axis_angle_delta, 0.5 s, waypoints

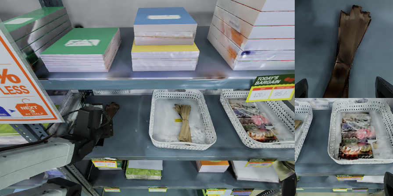R 105 -355 229, 84 3 -54, 1 -100 -4, 98. L 290 290 63, 79 13 -60, 13 -99 -4, 75. Camera -87 74 557, 74 2 -67, 1 -100 -2

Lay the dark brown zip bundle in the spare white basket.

right position: 0.0 0.0 0.0; rotation: -0.73 -0.52 -0.45 0.1
left position: 4.7 0.5 -5.0; rotation: -0.14 -0.06 -0.99 12.1; gripper: 7.6
